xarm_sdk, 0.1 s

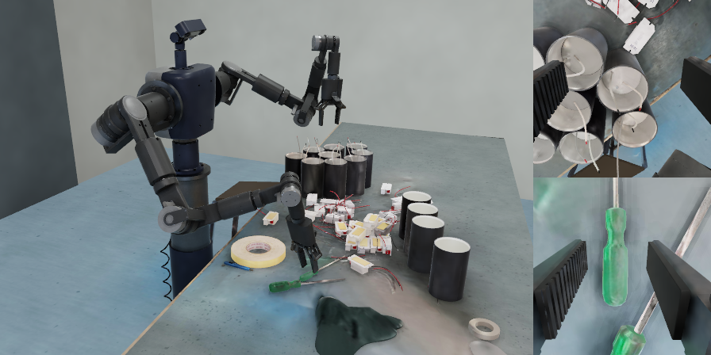R 576 -249 45, 13 26 -96, 91 -42 1, 41. L 468 392 356, -4 -2 -100, -66 -75 4, 74. Camera 958 -1669 885, -33 88 -34, 94 35 0
right.set_servo_cartesian([576.4, -248.5, 44.9, 179.6, -17.2, 65.0])
right.set_gripper_position(465)
left.set_servo_cartesian([468.0, 392.1, 356.2, 177.8, 0.8, -41.4])
left.set_gripper_position(835)

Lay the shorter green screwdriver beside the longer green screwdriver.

right.set_servo_cartesian([575.2, -247.7, 31.5, 179.7, -17.2, 64.8])
right.set_gripper_position(456)
